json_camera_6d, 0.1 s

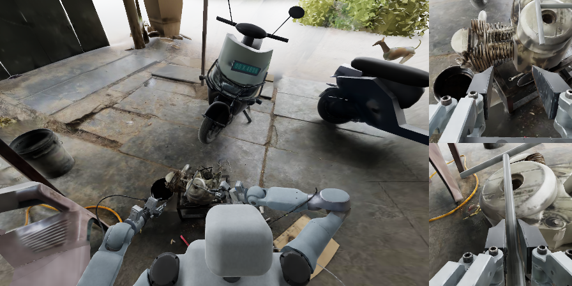R -29 304 1083, -84 8 53, 40 -57 72, 13. L -284 322 966, 31 -16 94, 90 36 -24, 39. Camera 1456, 1 -70 -71
{"right": {"position": [-0.029, 0.304, 1.083], "rotation": [-0.358, -0.816, -0.454, 0.398, -0.573, 0.716], "gripper": 0.013}, "left": {"position": [-0.284, 0.322, 0.966], "rotation": [0.303, -0.917, -0.260, 0.900, 0.365, -0.239], "gripper": 0.039}}

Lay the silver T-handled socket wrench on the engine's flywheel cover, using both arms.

{"right": {"position": [-0.028, 0.306, 1.087], "rotation": [-0.355, -0.818, -0.452, 0.396, -0.570, 0.720], "gripper": 0.000}, "left": {"position": [-0.284, 0.322, 0.966], "rotation": [0.303, -0.917, -0.260, 0.900, 0.365, -0.239], "gripper": 0.040}}
